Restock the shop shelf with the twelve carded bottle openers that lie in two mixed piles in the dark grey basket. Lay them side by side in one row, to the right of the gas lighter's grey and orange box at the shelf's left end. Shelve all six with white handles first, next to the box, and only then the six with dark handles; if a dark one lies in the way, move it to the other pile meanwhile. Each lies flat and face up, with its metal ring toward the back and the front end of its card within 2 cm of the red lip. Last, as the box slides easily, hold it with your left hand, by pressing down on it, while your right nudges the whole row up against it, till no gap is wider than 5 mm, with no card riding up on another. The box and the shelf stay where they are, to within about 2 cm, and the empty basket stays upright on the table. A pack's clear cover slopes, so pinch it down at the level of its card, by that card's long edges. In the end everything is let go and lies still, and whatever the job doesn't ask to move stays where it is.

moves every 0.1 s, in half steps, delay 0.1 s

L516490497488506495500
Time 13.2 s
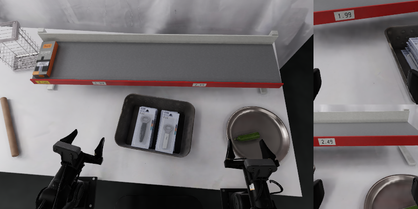C566 R572674293501520598600500499099 L438682302525536590596504472099

L532480495473512490500
L546472494463516489500
L552468496459516487500
L554470500457512489500
L556472504455510492500
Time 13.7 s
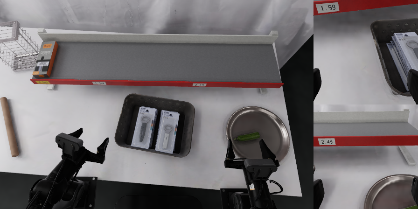C566 R572674293501520598600500499099 L444678301534551579593494464099

L561476505456506496495
L547484506470502500495
L547484510470498504500
L559486515469496509500
L576486516465496511500
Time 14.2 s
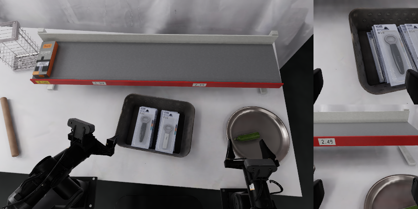C566 R572674293501520598600500499099 L455674302538570561591483463094

L563490513473496508500
L565496511479494510500
L573502508481494514500
L579502510481492516500
L581506506485490515494
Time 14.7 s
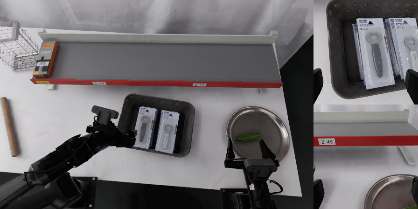C566 R572674293501520598600500499099 L471673304531583547593483468094

L582512499489490517494
L580512498493490515500
L578516492497490514500
L577518488499490514500
L571518486501490512500
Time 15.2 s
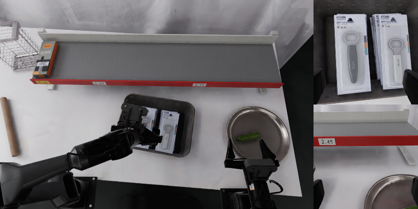C566 R572674293501520598600500499099 L488676304519589542596491474089

L550512492503492510500
L539510491505494508500
L533510489504494506500
L533510489504494506500
L529510490504494506500
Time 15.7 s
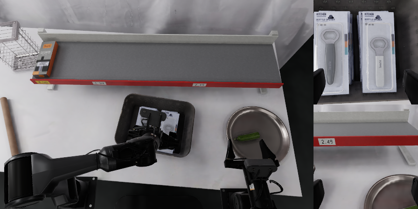C566 R572674293501520598600500499099 L499679301514589544597496477089

L523508492502496506500
L519506492
L516504495502496504500
L516504495
L516504495
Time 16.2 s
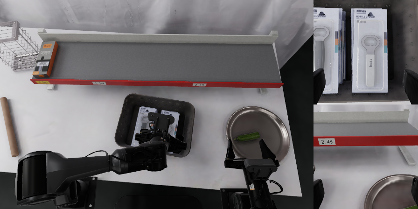C566 R572674293501520598600500499099 L503681300511589545598499479089

L514504495504498504500
L510502497
L504500498
hold
hold
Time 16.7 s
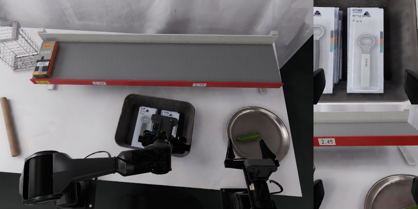C566 R572674293501520598600500499099 L506681299510588546598500480089

hold
L503524514
L508550527
L511570537502502500500
L513580541
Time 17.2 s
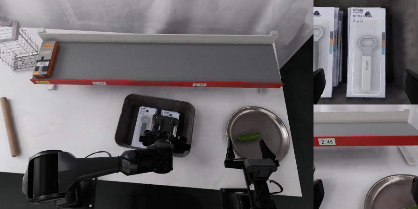C566 R572674293501520598600500499099 L506685301508588547598502480089

L511582533
L508584525
L503564516
L501544508
L500522504
